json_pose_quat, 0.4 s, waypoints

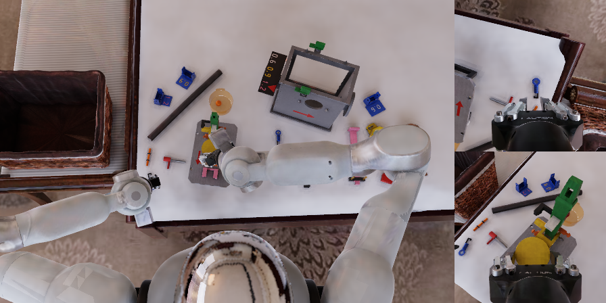R 430 43 125, 43 27 -86, 53 -85 0, 64. L 348 240 54, 35 3 -93, -27 96 -7, 25. Camera 51 11 1278, 31 -1 -95, 0 -100 1
{"right": {"position": [0.430, 0.043, 0.125], "rotation": [0.072, -0.927, -0.269, -0.251], "gripper": 0.064}, "left": {"position": [0.348, 0.240, 0.054], "rotation": [0.180, -0.139, 0.974, -0.009], "gripper": 0.025}}

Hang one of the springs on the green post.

{"right": {"gripper": 0.023}, "left": {"position": [0.349, 0.245, 0.052], "rotation": [0.172, -0.125, 0.977, 0.019], "gripper": 0.026}}
